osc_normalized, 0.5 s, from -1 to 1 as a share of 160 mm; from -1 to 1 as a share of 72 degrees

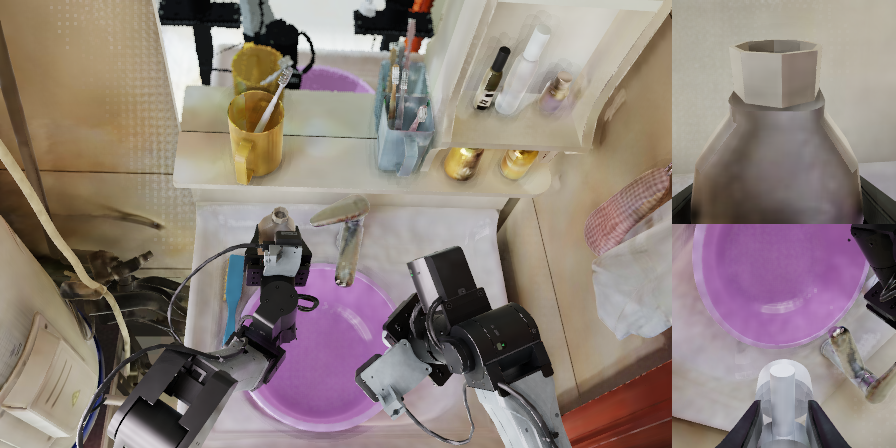R 257 -135 295, 32 20 -92, 63 69 37, 23. L 500 40 149, 100 4 -2, 3 -100 -9, 65. Camera -8 28 1058, 50 -9 -86, -3 -100 9

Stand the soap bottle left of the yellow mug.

[0.000, 0.000, 0.000, 0.000, 0.000, 0.000, 0.82, -0.497, -0.063, 0.055, 0.004, 0.032, -0.253, 0.14]
